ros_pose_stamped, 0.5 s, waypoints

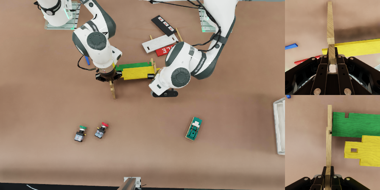R 490 -134 118, 0 -2 -100, -16 99 -2, 11. L 458 109 120, -44 -15 -89, 6 -99 13, 11. Camera 891 38 1033, -34 -1 -94, -1 100 0
right_pose: {position: {x: 0.4899, y: -0.1342, z: 0.1180}, orientation: {x: 0.083, y: -0.997, z: 0.012, w: 0.003}}
right_gripper: {position: 0.0109}
left_pose: {position: {x: 0.4585, y: 0.1094, z: 0.1200}, orientation: {x: 0.971, y: 0.016, z: -0.229, w: 0.072}}
left_gripper: {position: 0.0112}

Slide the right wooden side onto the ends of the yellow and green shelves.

right_pose: {position: {x: 0.4875, y: -0.1289, z: 0.1171}, orientation: {x: 0.085, y: -0.996, z: 0.008, w: 0.007}}
right_gripper: {position: 0.0003}
left_pose: {position: {x: 0.4583, y: 0.1172, z: 0.1202}, orientation: {x: 0.972, y: 0.007, z: -0.221, w: 0.075}}
left_gripper: {position: 0.0002}
